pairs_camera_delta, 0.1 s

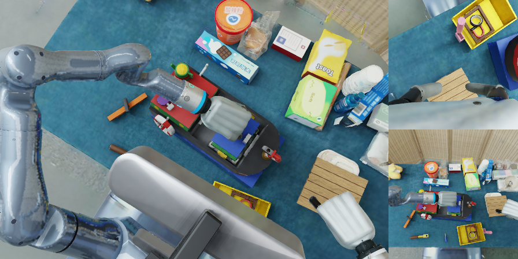R 311 206 821, -14 26 96, -56 -82 14, 36, tips -15 100 119, -28 132 136, -31 81 85, -49 78 81, -63 79 64. L 82 -14 895, -6 22 97, 81 58 -8, 9, tips 14 102 111, 35 115 131, 29 80 71, 47 78 67, 63 84 55. Camera 1083, 0 -17 -99

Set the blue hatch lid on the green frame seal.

R: grip=+6 thumb thumb_x=+0 thumb_y=+0 thumb_z=+0 index index_x=+0 index_y=+0 index_z=+0 ring ring_x=+0 ring_y=+0 ring_z=+0 | L: position x=+4 y=-1 z=+3 rotation rx=+0.0 ry=-0.9 rz=+0.6 grip=-9 thumb thumb_x=+0 thumb_y=+0 thumb_z=+0
